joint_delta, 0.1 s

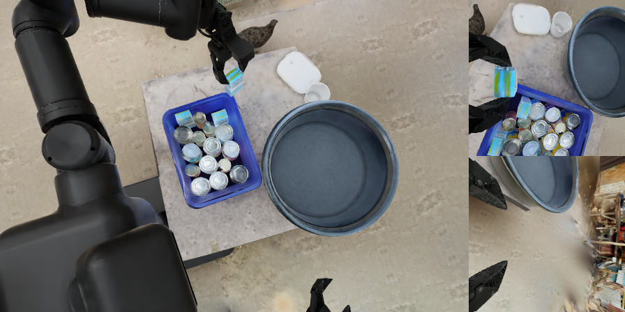R joints 7 -8 -19 -116 12 46 41, 482 -348 205, 78 19 -59, 25 -97 1, 94. L joints 100 84 84 -110 28 25 -56, 357 434 272, 13 -31 -94, -93 -37 0, 57. Camera 239 81 1113, 4 11 -99, 95 -30 1

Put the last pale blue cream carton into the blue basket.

R500500500500500500500501 L512459495463457425471459
